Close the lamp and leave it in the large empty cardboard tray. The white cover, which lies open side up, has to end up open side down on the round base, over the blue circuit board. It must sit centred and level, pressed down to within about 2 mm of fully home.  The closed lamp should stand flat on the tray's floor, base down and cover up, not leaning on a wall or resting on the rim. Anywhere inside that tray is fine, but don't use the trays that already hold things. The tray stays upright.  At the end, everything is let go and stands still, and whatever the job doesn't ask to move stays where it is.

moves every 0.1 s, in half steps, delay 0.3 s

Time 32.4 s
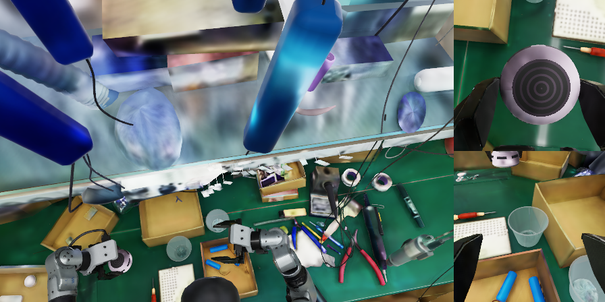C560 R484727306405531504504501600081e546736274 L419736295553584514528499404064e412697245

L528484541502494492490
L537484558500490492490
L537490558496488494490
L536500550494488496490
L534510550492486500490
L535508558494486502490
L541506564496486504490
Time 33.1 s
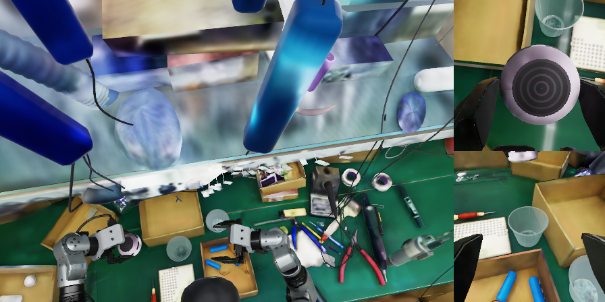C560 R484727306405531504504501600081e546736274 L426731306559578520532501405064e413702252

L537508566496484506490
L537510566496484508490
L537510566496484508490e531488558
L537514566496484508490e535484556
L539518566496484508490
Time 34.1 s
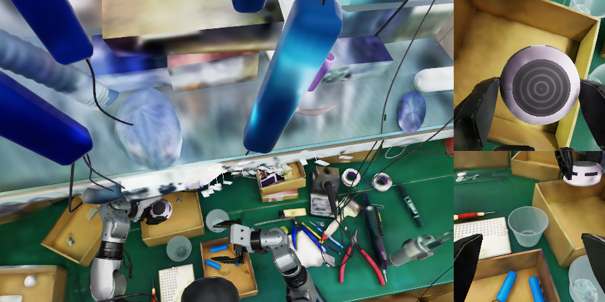C560 R484727306405531504504501600081e546736274 L446733333553581526549496413064e425703276

L503558520495492520490
L507560516493496518490
L499556510495498518490
L498550506497498516490
L500546504497500514490
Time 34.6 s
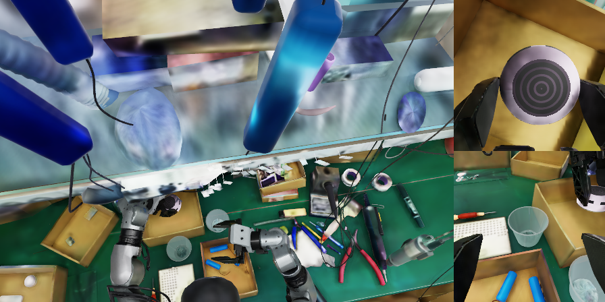C560 R484727306405531504504501600081e546736274 L450745340545586526557495418064e434706283

L502536504499502512490
L502524504499502510490
L500520504501502510490
L504516504502504508490
L504516504502504506490
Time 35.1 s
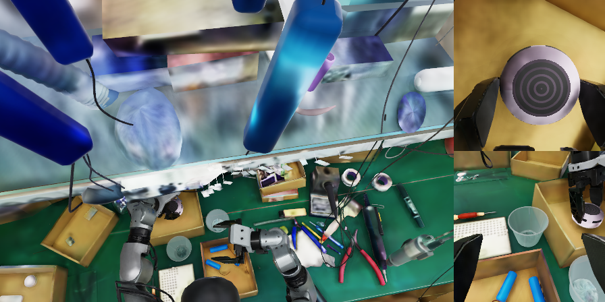C560 R484727306405531504504501600081e546736274 L449755341538589524560496420064e438710285

L504514504502504506490
L504514504502504506490
L504514504502504508490
L506508504502504506490
L506508504502504508490
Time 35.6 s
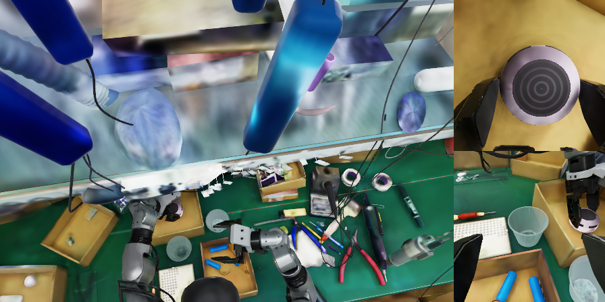C560 R484727306405531504504501600081e546736274 L449759341537590524561496421064e439711285

L506508504502506508490
L506508504502504508490
L504508502502504508490
L504508502502504508490
L504508500500504506490
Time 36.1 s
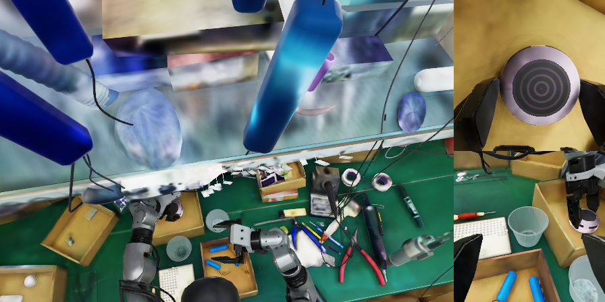C560 R484727306405531504504501600081e546736274 L449760341537590524561496421064e439712285

L504506500500504506490
L504506500500504506490
L504506500500504506490
L504506500500504506490
L504506500500504506490
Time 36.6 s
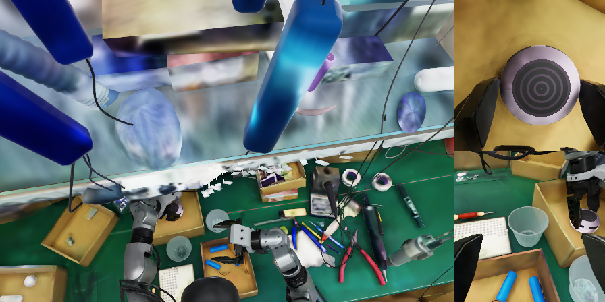C560 R484727306405531504504501600081e546736274 L449760341537590524560497420064e440712285

L504506500500504506490
L504506500
L504506500500502504519
L504506500500502504519
L504502500500502504513
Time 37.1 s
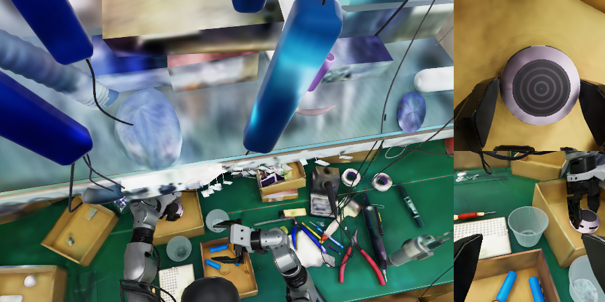C560 R484727306405531504504501600081e546736274 L449760341536590524560497420064e440712285

L502496504
L502494504
L502494504
L500496502
L498464500504502498500
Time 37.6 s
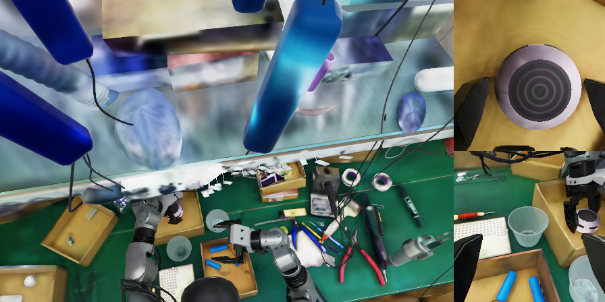C560 R484727306405531504504501600081e546736274 L449761341535591523559498420081e440712285

L494434498504502494500
L492402494504500490500
L501390490505502488500
L501394488505500488500
L503404488503502488500
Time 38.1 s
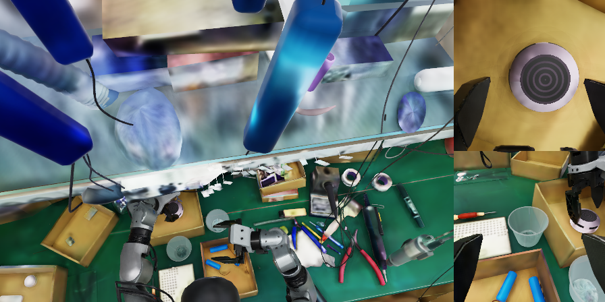C560 R484727306405531504504501600081e546736274 L447754342534590526559501420081e437709284

L504444492501500490500
L502478496
hold
hold
hold
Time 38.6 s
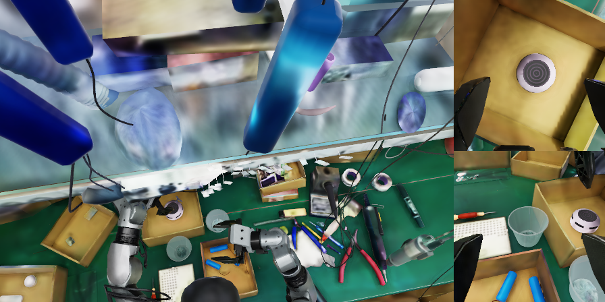C560 R484727306405531504504501600081e546736274 L447734340539587529559501419081e434700283

hold
hold
hold
hold
hold
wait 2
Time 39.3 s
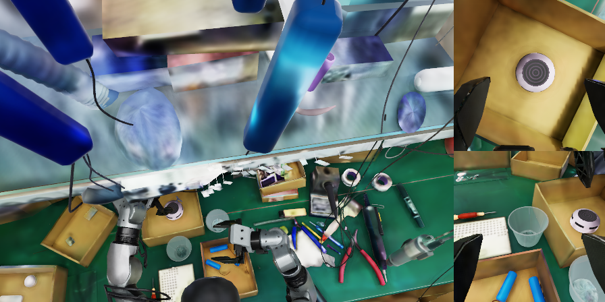C560 R484727306405531504504501600081e546736274 L447734340540587529559499420081e434700283

hold
hold
hold
hold
hold
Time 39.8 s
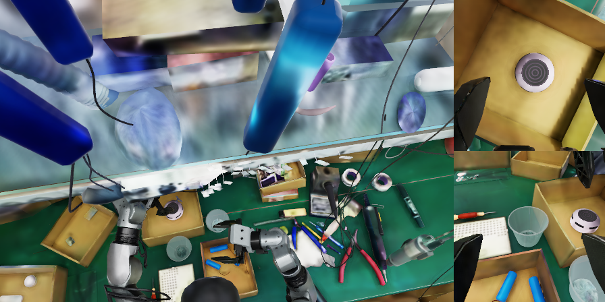C560 R484727306405531504504501600081e546736274 L447734340540587529559499420081e434700283

done
